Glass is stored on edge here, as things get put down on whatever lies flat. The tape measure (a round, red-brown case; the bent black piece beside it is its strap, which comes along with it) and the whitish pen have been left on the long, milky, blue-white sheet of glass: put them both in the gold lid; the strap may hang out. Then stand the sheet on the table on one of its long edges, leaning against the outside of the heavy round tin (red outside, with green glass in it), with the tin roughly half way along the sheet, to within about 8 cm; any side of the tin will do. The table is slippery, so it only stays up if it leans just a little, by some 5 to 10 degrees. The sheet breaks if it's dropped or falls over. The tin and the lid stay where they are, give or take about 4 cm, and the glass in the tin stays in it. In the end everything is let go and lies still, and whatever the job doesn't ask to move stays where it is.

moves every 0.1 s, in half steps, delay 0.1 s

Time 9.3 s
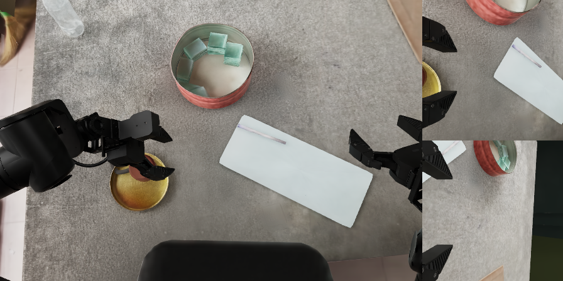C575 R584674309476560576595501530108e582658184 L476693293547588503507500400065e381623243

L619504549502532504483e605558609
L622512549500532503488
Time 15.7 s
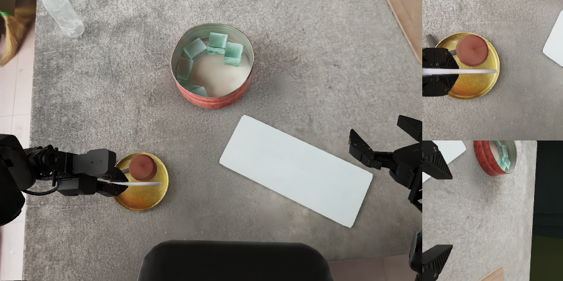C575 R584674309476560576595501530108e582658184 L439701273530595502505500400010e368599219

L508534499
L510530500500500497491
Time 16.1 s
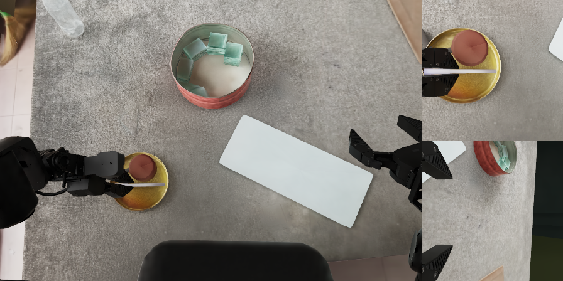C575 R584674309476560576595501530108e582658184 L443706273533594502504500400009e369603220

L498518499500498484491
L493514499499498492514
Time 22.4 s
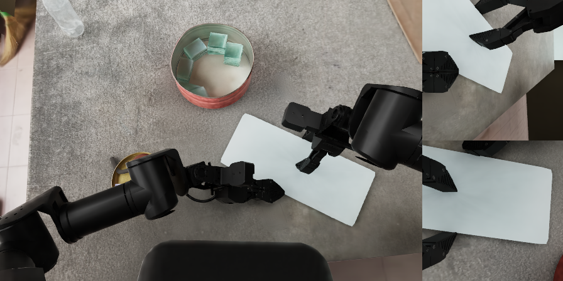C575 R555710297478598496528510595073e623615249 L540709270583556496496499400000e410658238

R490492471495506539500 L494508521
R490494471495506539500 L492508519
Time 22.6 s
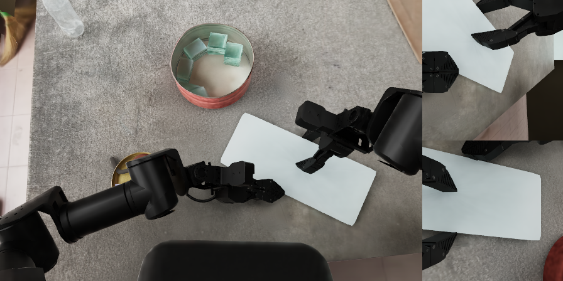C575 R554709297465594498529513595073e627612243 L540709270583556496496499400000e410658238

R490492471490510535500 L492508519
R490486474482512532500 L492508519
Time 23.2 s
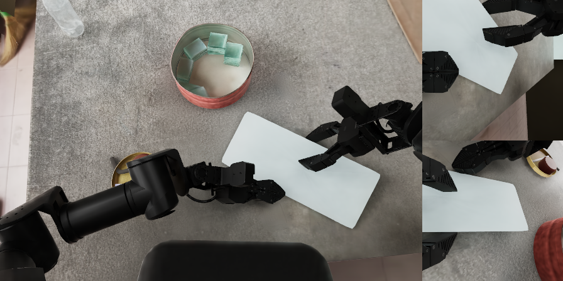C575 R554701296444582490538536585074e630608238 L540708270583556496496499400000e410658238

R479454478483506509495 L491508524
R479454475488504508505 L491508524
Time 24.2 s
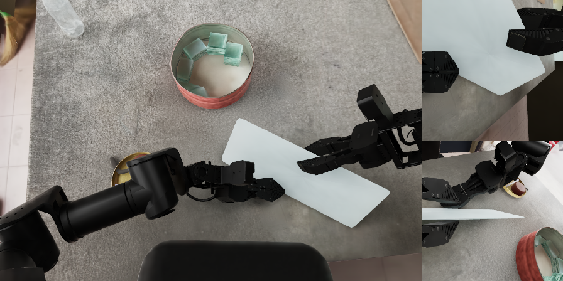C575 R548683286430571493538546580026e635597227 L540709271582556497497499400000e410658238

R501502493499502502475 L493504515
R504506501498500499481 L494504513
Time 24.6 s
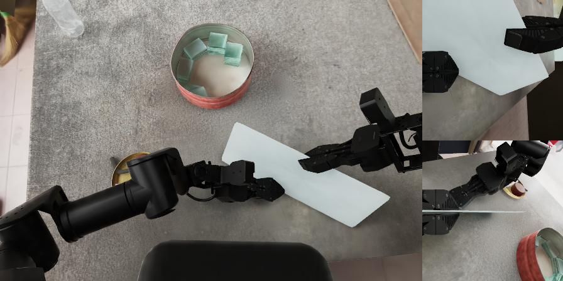C575 R548684286429570493538547580006e635596227 L540709271582557497497500400000e410658238

L493504512
L493504512
L493504512
L493504512
L493504512
L493504512
L493504512
L493504512
R502498504 L480482515
R503492510504498498496 L466460517
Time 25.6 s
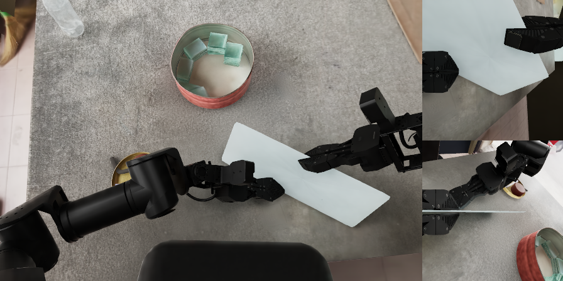C575 R548684286430571492538547580006e635596227 L538708272582558498498499400000e408657238

R499480524511496496496 L445434515
R491468537518496494496 L432418512501498498500
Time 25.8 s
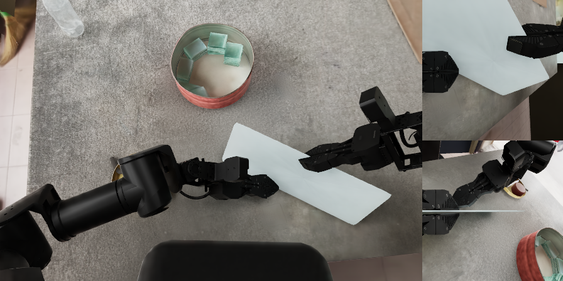C575 R549683287431572494538544581005e635596227 L533703273581558498498499400000e404654238

R470462545521494493496 L411428516502494501500
R451462545521492493496 L404434511502492501500
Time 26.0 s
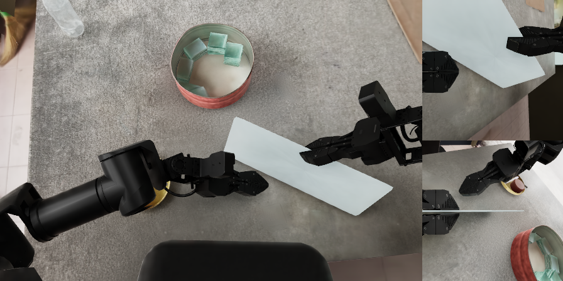C575 R547680292434575498539537584005e634597229 L523696275581559500500499400000e396649236

R431466545521490496496 L393450507502490501500e419436448
R420470543521492496496 L389458509502490501500e421424442
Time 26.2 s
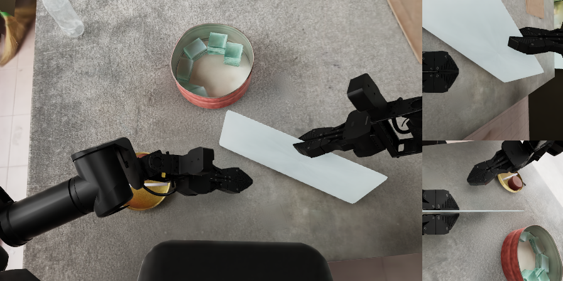C575 R541677297436577501537530588005e633600233 L512691276580559503504499400000e387642231

R411476542517492495496 L383468506500488503500
R406476541515492497496 L379472508502488504500
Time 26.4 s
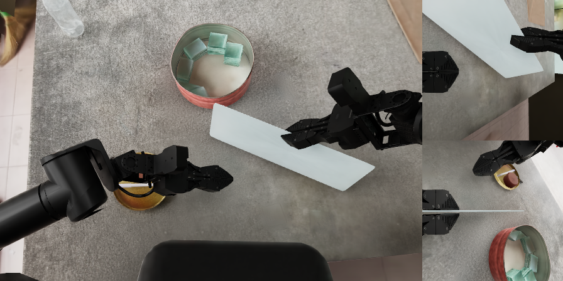C575 R533676301438579505536523590005e630604240 L500688276580560506509499400000e379632226

R403478545513494500496 L377476504501488506500
R403482548510496500496 L378478505501488506500
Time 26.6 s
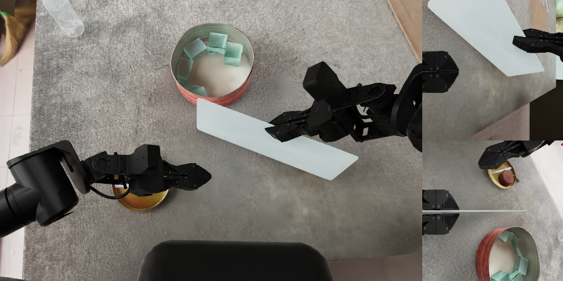C575 R524675305439579507535519592005e625609248 L487686277578562510513499401000e373618222

R399486547508496499496e424560583 L377480504499488504500
R396486548507496501496e414556580 L374484505499486504500
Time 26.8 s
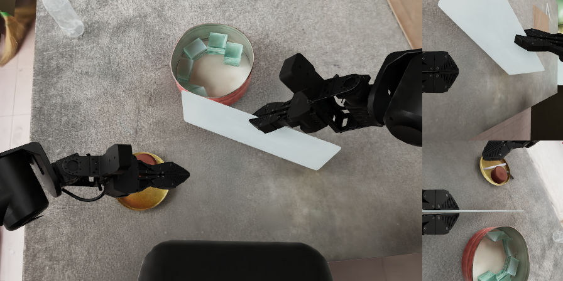C575 R515675310441580509534515593005e618614257 L474683277577562513518499402000e369602220

R396490548505498504496 L374486505499486507500
R406494548504498501496 L375486503498486506500e517378511
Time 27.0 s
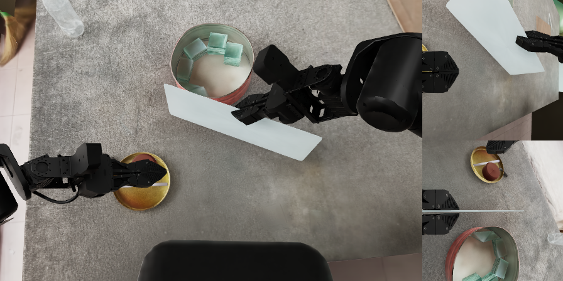C575 R505674315440579510533514593005e609619264 L461681278575564517523500403000e369587220

R416500545 L374484505499486504500e521400509
R422502543 L371490502498488506500
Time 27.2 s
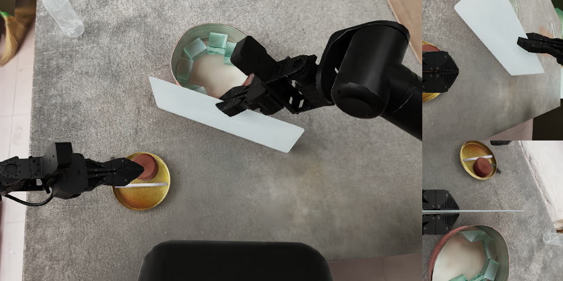C575 R496675319440579510533513594005e601621270 L448679279573564521527500404000e371577220

R443508536503498500496 L385488503498488506500
R455510531 L398486506499488504500
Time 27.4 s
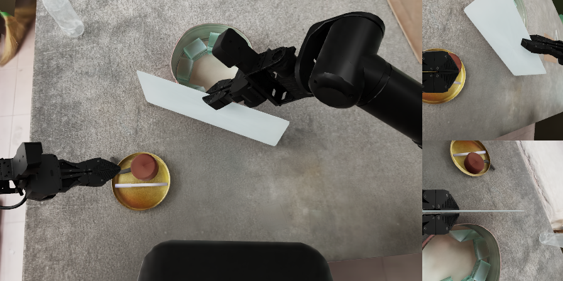C575 R490676323441580510533512594005e595622273 L436678279571566523532500405000e372571220

R471508520 L432488505500492503500
R482502513 L456494504
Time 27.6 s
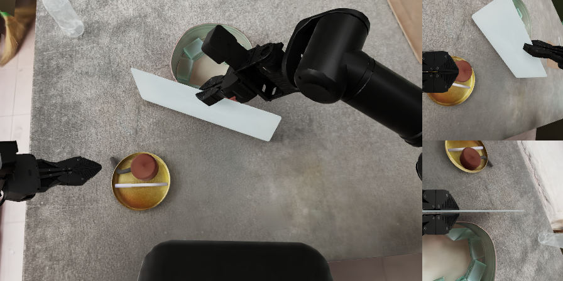C575 R487678325441580510532512594005e592622275 L428678279569567526535500406000e373569219

R492498507 L485492503
R495494503 L495494503
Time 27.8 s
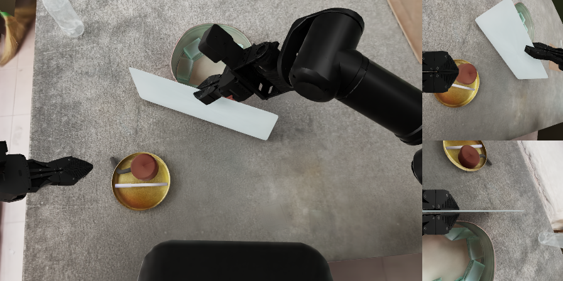C575 R487679326441580510532512594005e591622275 L426677279569568526535500406000e373569219

R496492502 L502494504
R496492502 L503494502
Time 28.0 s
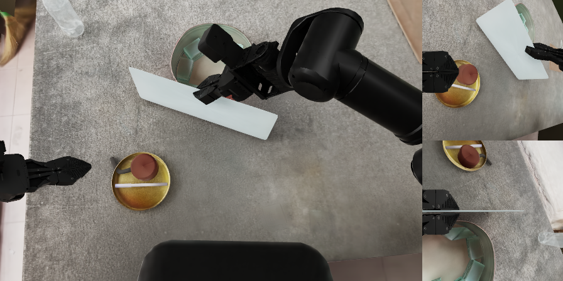C575 R487678326441580510532512594005e591622276 L425677279569568526535500406000e373569219

R496492502 L503494502
R496494502 L503494502
R496494502 L503496502
R497496500
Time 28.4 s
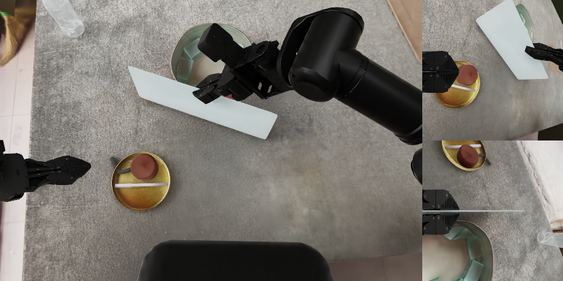C575 R486678326440580510532512594005e591622276 L425677279569567526535500406000e373569219

hold
hold
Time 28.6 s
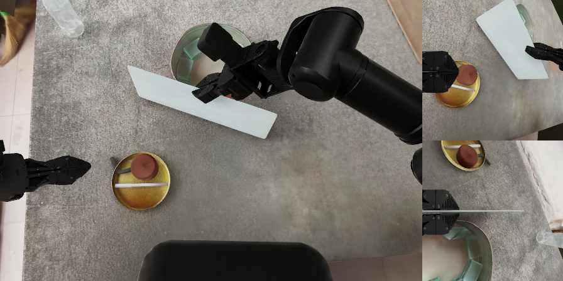C575 R486678327440580511532512594005e591622276 L426677279569567526535500406000e373569219

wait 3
R502504507
R504506514
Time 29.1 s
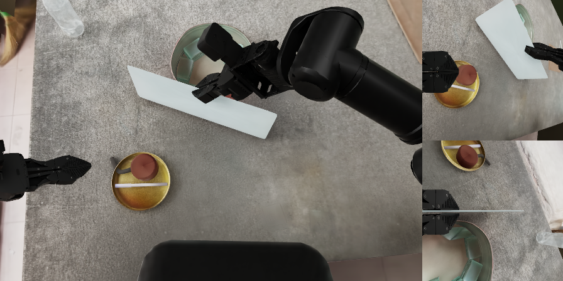C575 R486678326440579510532512594005e591622276 L426677279569567526535500406000e373569219

R509508520
R509508520
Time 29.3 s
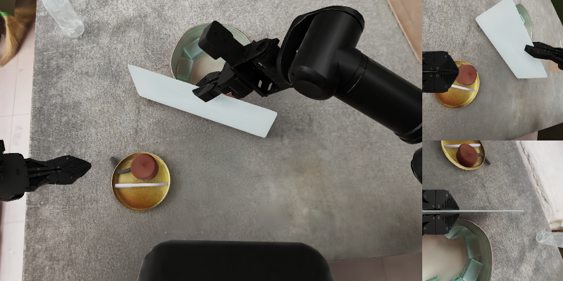C575 R487678328440579510532512594005e591622276 L426677279569567526535500406000e373569219

R508508516
R507506513
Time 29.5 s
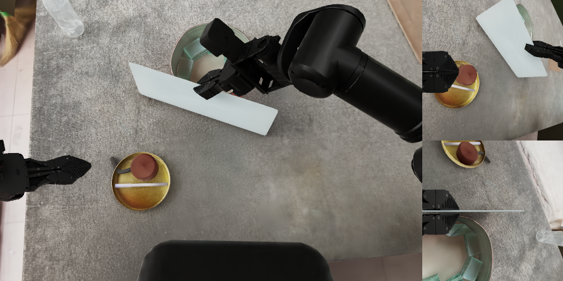C575 R487679330440579510532512594005e591621276 L426677279569567526535500406000e373569219

R505504507
R502502504
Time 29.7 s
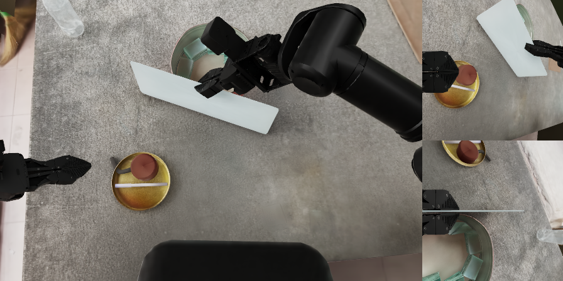C575 R487679330440579510532512594005e591621276 L426677279569567526535500406000e373569219

R503502502
R503502502
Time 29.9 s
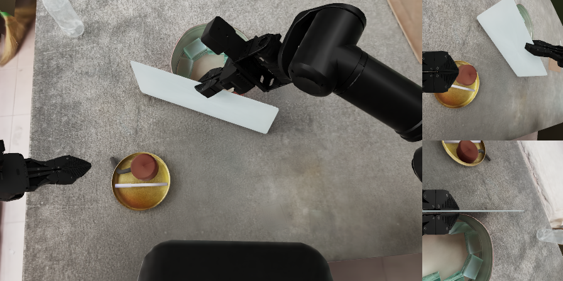C575 R487679331440579510532512594005e591621276 L426677279569567526535500406000e373569219

R503502502
R503502502
hold
R503502505
R504502508
R504500508
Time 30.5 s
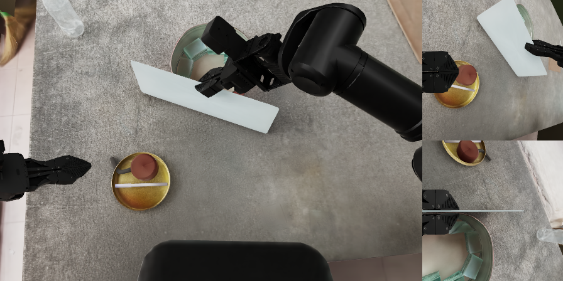C575 R488679331440579510532512594005e591621276 L426677279569567526535500406000e373569219

R504500508
R504500508
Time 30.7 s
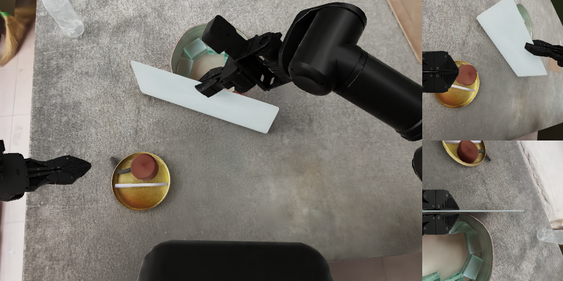C575 R488679331440579509531513594005e591621276 L426677279569567526535500406000e373569219

R504500508
R504500508
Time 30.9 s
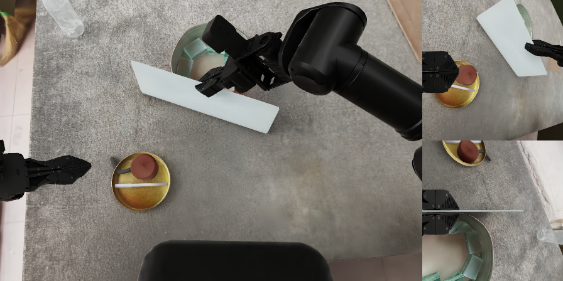C575 R488679331440579510531513594005e591621276 L426677279569567526535500406000e373569219

R504500508
R502500507
hold
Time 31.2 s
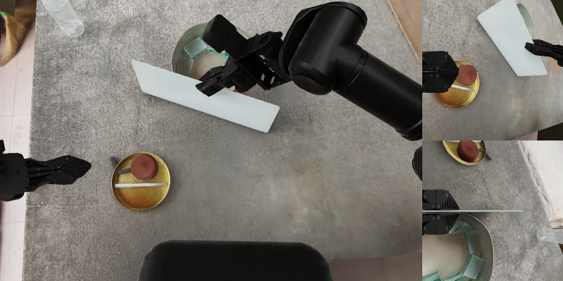C575 R488679332440579510532512594005e591621276 L426677279569567526535500406000e373569219

hold
hold
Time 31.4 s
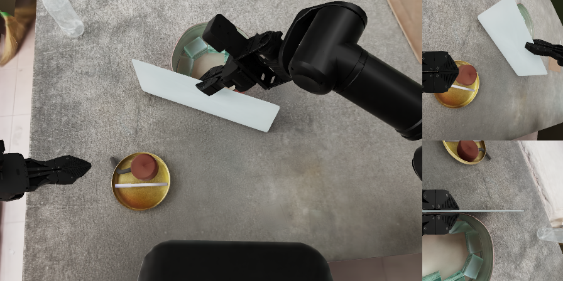C575 R488679332440579510532512594005e591621276 L426677279569567526535500406000e373569219

hold
R498504496
R498506493
R498508493
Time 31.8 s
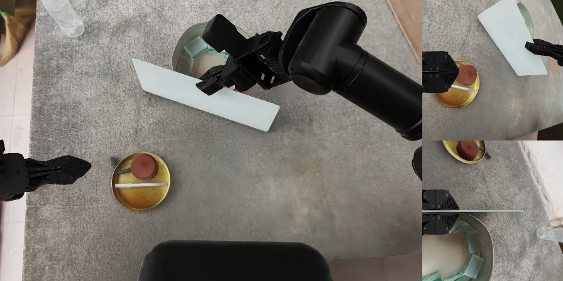C575 R488680332440580511533511594005e591621276 L426677279569567526535500406000e373569219

R498510493
R498508493
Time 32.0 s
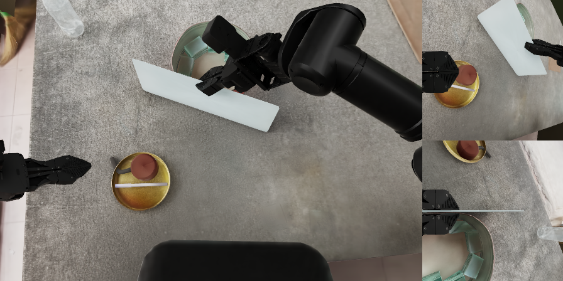C575 R488680332440579511532511594005e591621276 L426677279569567526535500406000e373569219

R499506492
R501506493497500500520
